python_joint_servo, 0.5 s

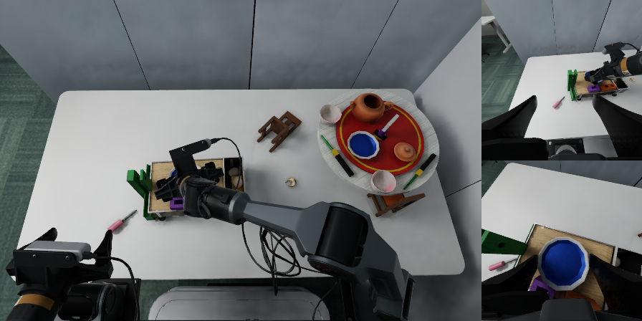R joints 67 126 -93 -34 40 67, 282 140 114, 50 27 -82, 38 -92 -7, 92. L joints -1 1 -29 1 64 1, 107 303 266, 84 -2 -54, -5 -100 -4, 100. Camera 2 12 837, 41 -2 -91, -1 -100 1
right.servo_j([1.163, 2.195, -1.620, -0.591, 0.705, 1.162])
right.gripper.move(0.092)
left.servo_j([-0.015, 0.010, -0.510, 0.021, 1.117, 0.010])
left.gripper.move(0.100)

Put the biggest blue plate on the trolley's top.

right.servo_j([1.208, 2.252, -1.697, -0.748, 0.640, 1.131])
right.gripper.move(0.088)
